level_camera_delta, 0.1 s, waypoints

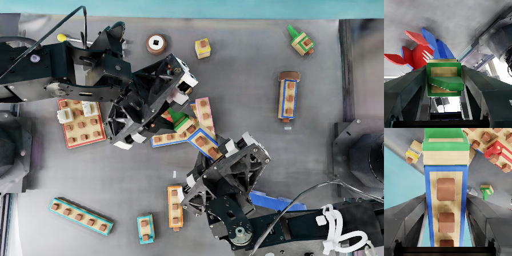R 37 503 26, -12 79 60, -71 35 -61, 31. L -18 463 71, 56 81 -15, 71 -38 60, 30. Camera 721, 0 99 12, 100 0 0

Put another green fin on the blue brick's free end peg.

R500500501500500500469 L500503501500500502470
